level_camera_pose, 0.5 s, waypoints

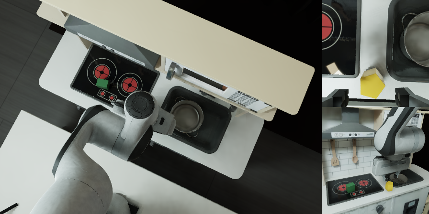R -50 982 112, -1 100 -1, 93 1 -38, 55. Camera 1055, 0 99 16, 100 0 0
R488746278499600499593501462055

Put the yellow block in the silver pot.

R487756278500600500593500463056
